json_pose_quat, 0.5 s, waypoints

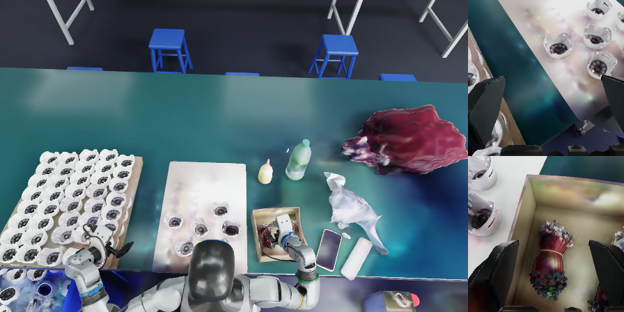R 251 -205 113, 66 33 -67, 34 -93 -12, 61. L 169 334 232, 70 -43 -57, -51 -86 2, 82. Camera -148 -29 1180, 57 -1 -82, 1 -100 2
{"right": {"position": [0.251, -0.205, 0.113], "rotation": [0.122, -0.905, -0.135, -0.384], "gripper": 0.061}, "left": {"position": [0.169, 0.334, 0.232], "rotation": [0.132, 0.856, -0.230, 0.443], "gripper": 0.082}}

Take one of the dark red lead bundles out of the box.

{"right": {"position": [0.263, -0.195, 0.112], "rotation": [0.126, -0.905, -0.138, -0.383]}}
